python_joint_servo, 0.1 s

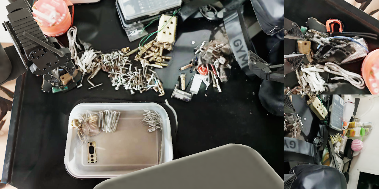R joints 25 -12 -32 -155 -4 72 41, 374 -330 157, 79 22 -58, 26 -97 -1, 108. L joints -74 50 -89 -101 161 19 78, 421 188 57, 0 0 -100, 34 -94 0, 33. Camera 142 21 802, 24 -5 -97, -19 -98 0
right.servo_j([0.433, -0.201, -0.552, -2.713, -0.070, 1.255, 0.722])
right.gripper.move(0.108)
left.servo_j([-1.297, 0.880, -1.558, -1.762, 2.803, 0.324, 1.355])
left.gripper.move(0.033)

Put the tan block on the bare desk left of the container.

left.servo_j([-1.289, 0.865, -1.573, -1.745, 2.779, 0.352, 1.332])
left.gripper.move(0.042)
